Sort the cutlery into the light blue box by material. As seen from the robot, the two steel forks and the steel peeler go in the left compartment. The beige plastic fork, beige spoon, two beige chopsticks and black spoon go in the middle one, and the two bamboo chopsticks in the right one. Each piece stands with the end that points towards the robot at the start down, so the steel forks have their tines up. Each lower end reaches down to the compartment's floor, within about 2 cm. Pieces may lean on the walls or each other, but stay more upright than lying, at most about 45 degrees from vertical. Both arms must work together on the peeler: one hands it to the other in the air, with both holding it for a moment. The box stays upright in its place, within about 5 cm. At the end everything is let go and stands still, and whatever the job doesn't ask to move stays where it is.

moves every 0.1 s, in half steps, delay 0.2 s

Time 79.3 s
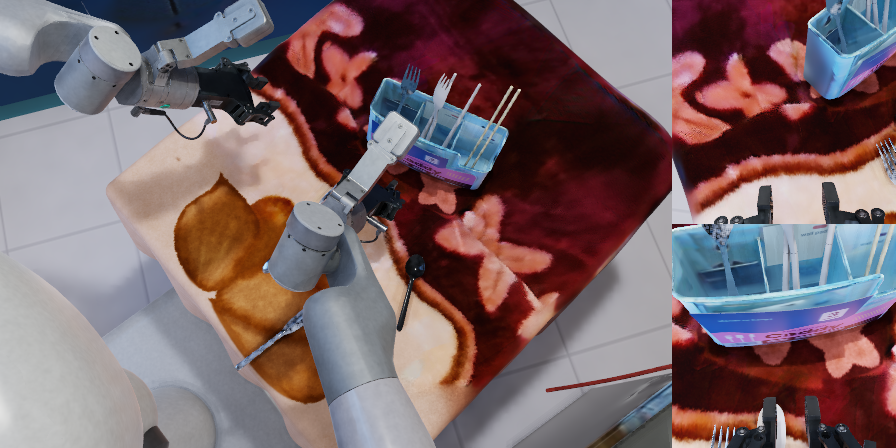C573 R513729337536578550581500442018e513661228 L474711363561574529542500409033e359642360

R467528478468500522500
R482514491482500513500
R488510493485500510500
R484516486480500514500
R483514488482500513500
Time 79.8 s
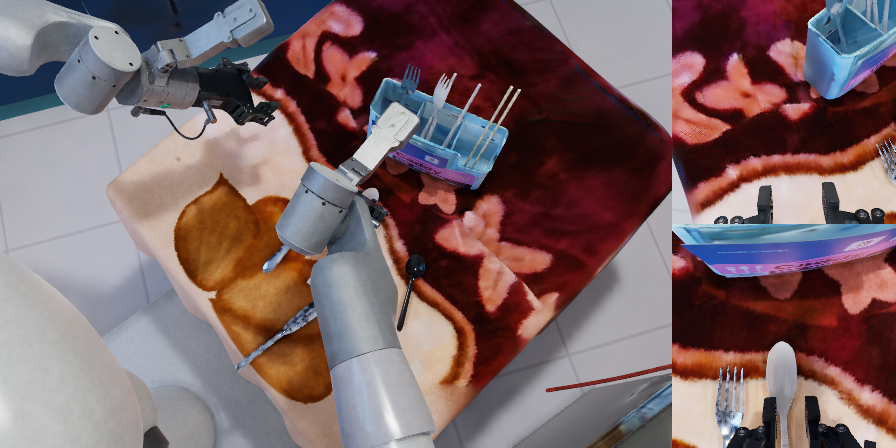C573 R507735333523592531581499442018e511661234 L474711363561574529542500409033e359642360

R494506496490500507500
R494506496491500504500
R492508493490500507500e506482522
R490508494490500507500e507478523
R497506495489500505500
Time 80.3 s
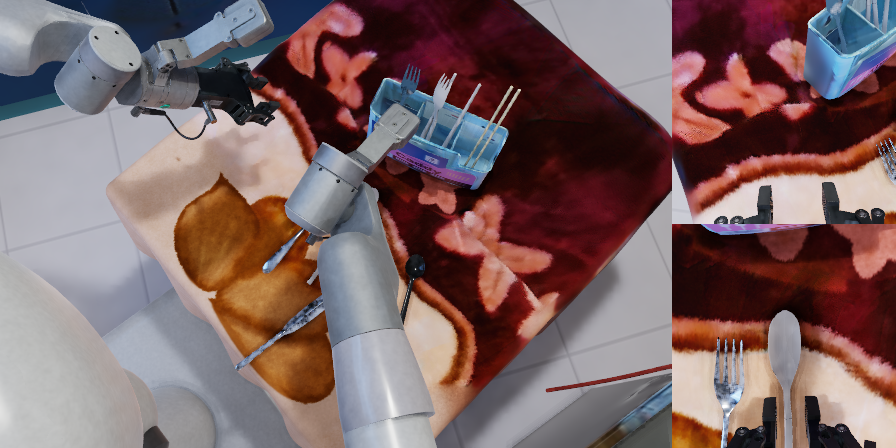C573 R503738330514597520582500442018e510660238 L474711363561574529542500409033e359642360

R493508495489498505500
R492508493489498505500
R494504496493500504500e503482516
Re507482510
R505498502
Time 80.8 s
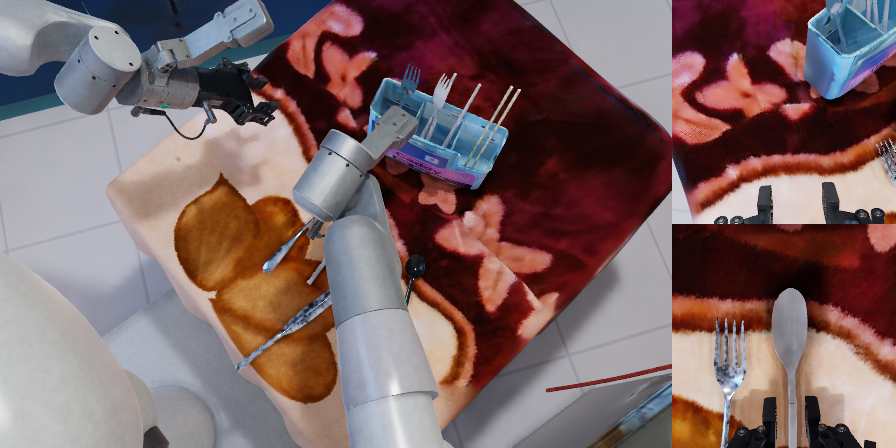C573 R501740328508599511582500442018e510657242 L474711363561574529542500409033e359642360

hold
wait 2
R502520499494500505500
R501540497486500509500
R503546496486500509500
R501544497488500508500
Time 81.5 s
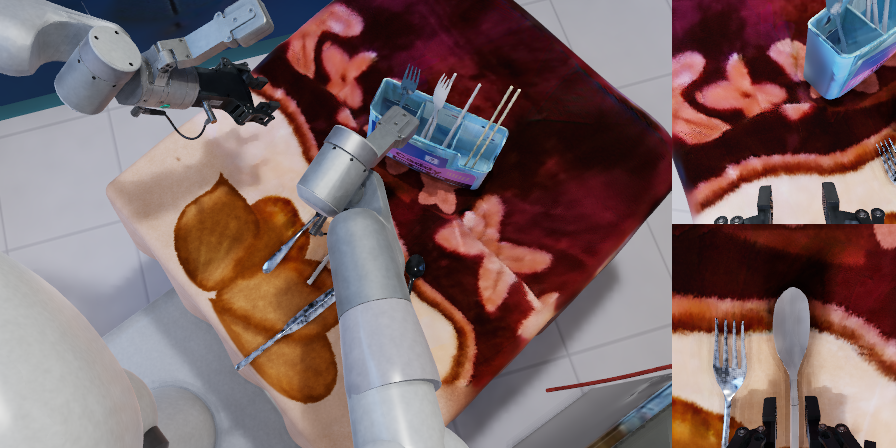C573 R502743328506600507582499442018e510656245 L474711363561574529542500409033e359642360

R503536496493500504500
R501526497
R500516496498500501490
R500512496498500501490
R499506498500498500486
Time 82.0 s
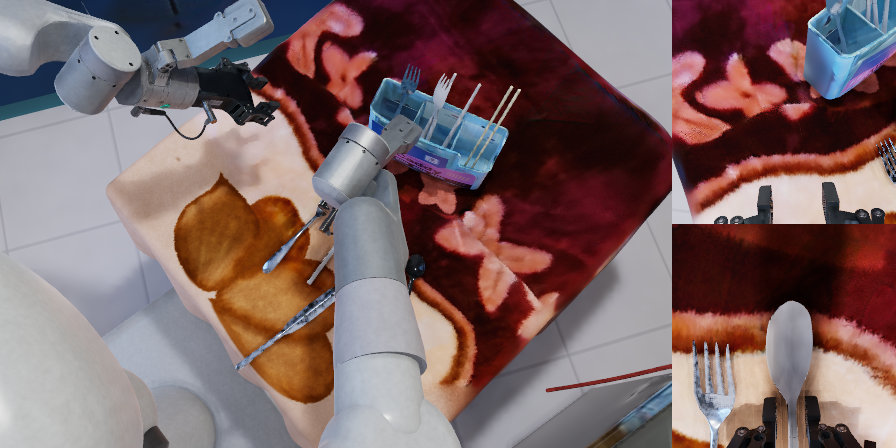C573 R503751328502600502582499442015e505657251 L474711363561574529542500409033e359642360

R499504498499498498492
R498504496497500499492
R498504496498500501492
R498504496
R498484496
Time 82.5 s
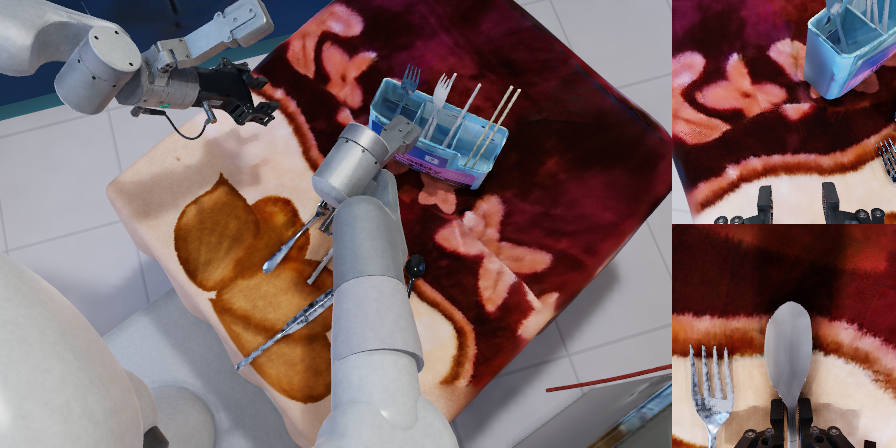C573 R503751328503600502582499443009e505656251 L474711363561574529542500409033e359642360

R498464496
R503450501
R504448503
R504468503
R502488504
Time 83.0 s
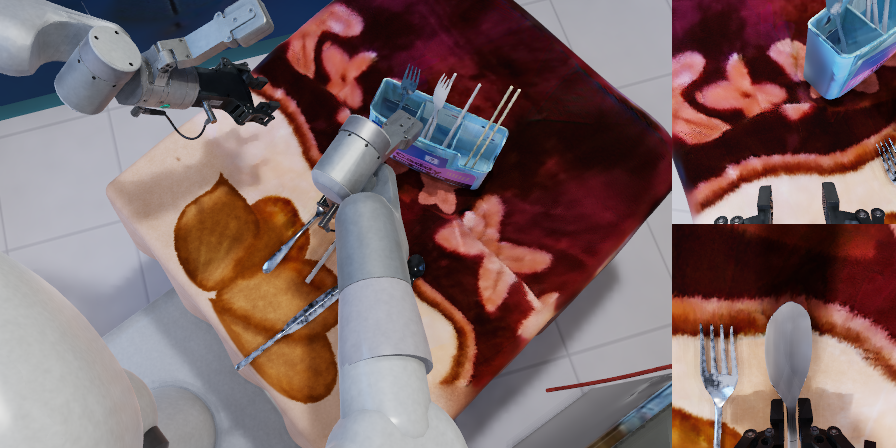C573 R502743328502600501582499443009e508655249 L474711363561574529542500409033e359642360

hold
hold
R508478507514500491492
R519458515526502481492
R520452515532502478492
R516452514531500481492
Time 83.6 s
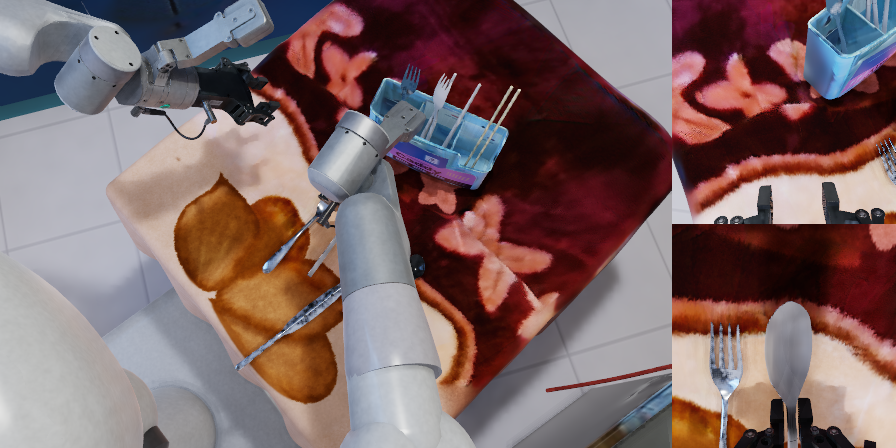C573 R505737330509599510581498442009e511654245 L474711363561574529542500409033e359642360

R516452514531500481492
R518452514530502479492e525486461
R515454513530500479492e523486464
R520450515532500478492
R520450513530500479492
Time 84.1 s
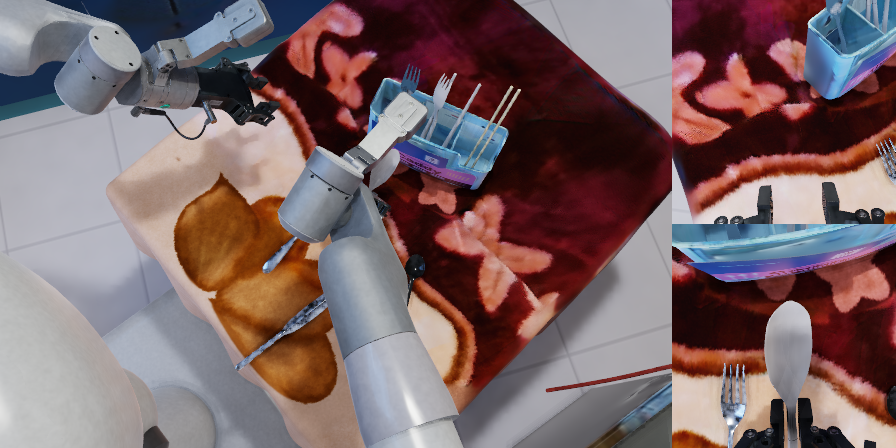C573 R510725335528589537580499440009e517653234 L474711363561574529542500409033e359642360

R517454512530500479492
R515454513531502481492
R514456511529502482492
R515456513528500480492
R515456513530500479492
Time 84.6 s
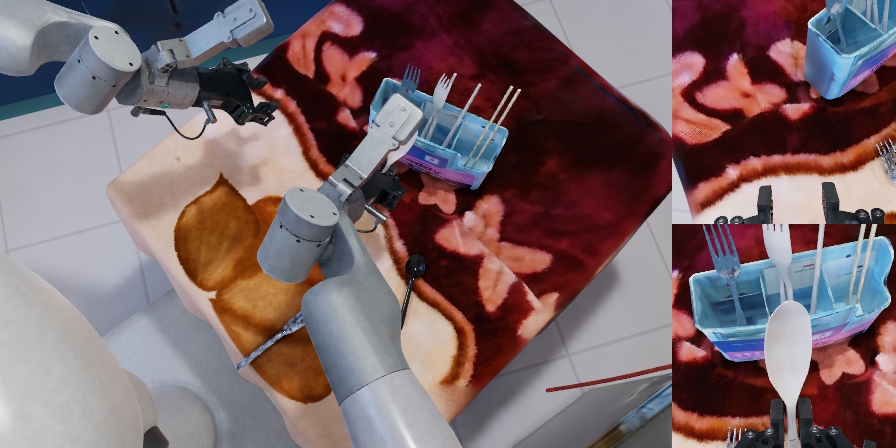C573 R516711339545568559579501438009e519653227 L474711363561574529542500409033e359642360

R517456512530502479493
R517458512528502480493
R519458515528502480493
R521460516530502479493e486524489
R528466520530502479493e481530494
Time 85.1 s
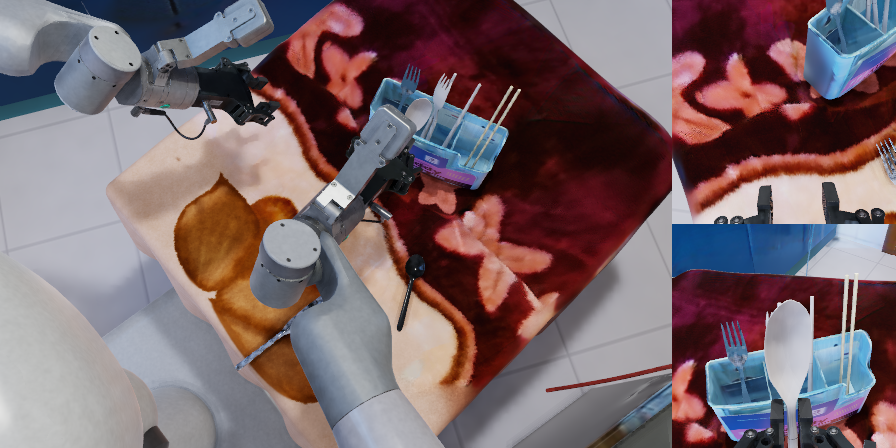C573 R521698343556539573578503438009e519655225 L474711363561574529542500409033e359642360

R528472522529502482493
R541484534529502482493
R550496543526502481493
R536506529516502488493
R524532522510502493493e470528521
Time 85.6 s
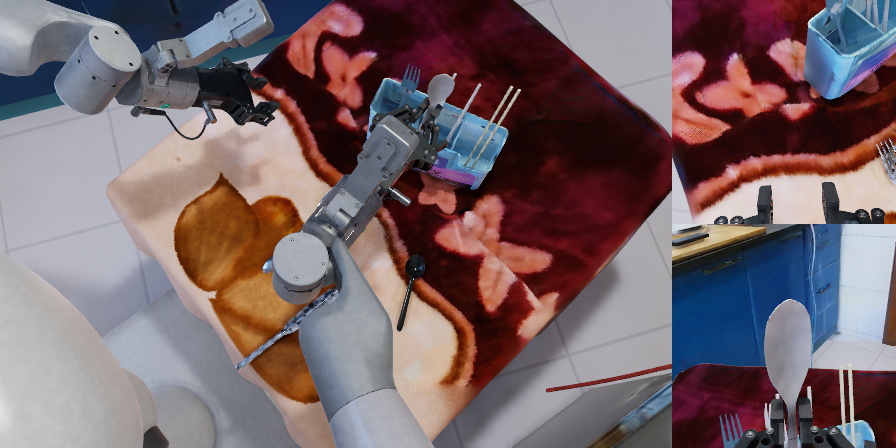C573 R530690351562507578578506438009e514660227 L474711363561574529542500409033e359642360

R521556521508502494493
R520562515506502495493
R511562508501500497493
R503572505494500501493
R499562503495500503493
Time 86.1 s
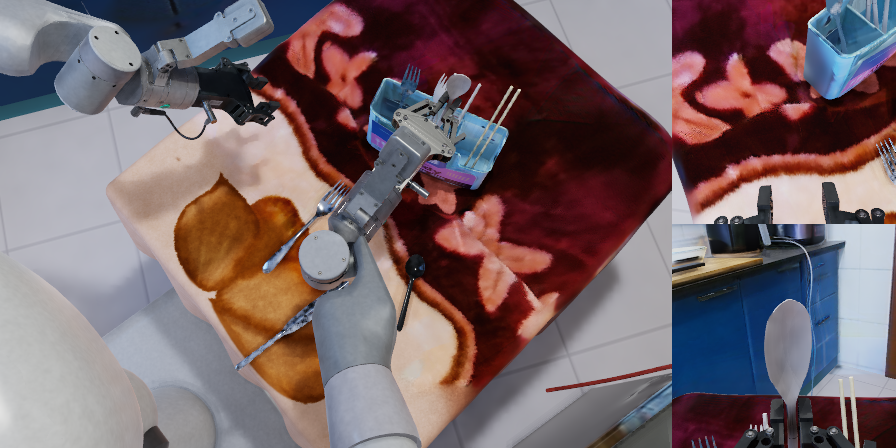C573 R536700356562498578578506438009e507666233 L474711363561574529542500409033e359642360

R502550508487500506493
R505546511480500510493
R507534514480500510493
R507516510489500505493
R504512509491500504493e494504501
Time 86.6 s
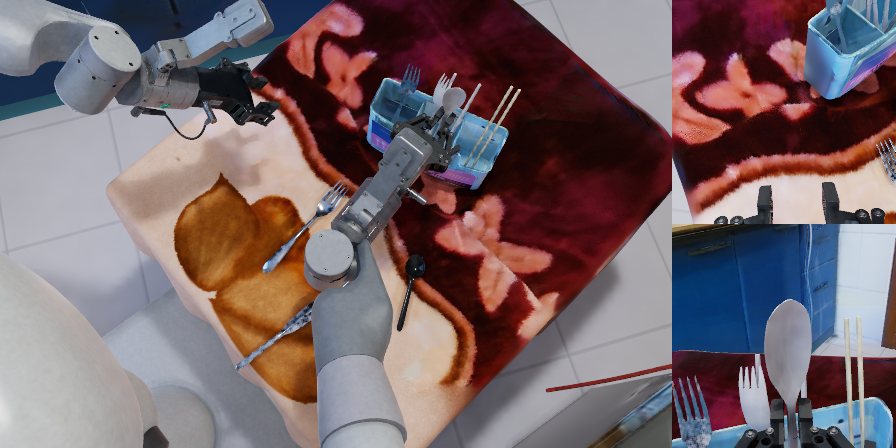C573 R536714358562512577578503437009e504668236 L474711363561574529542500409033e359642360

R504520507489500505493e492506502
R503520505489500505493
R503516505491500504493
R504512507493500504493
R504512507493500504493
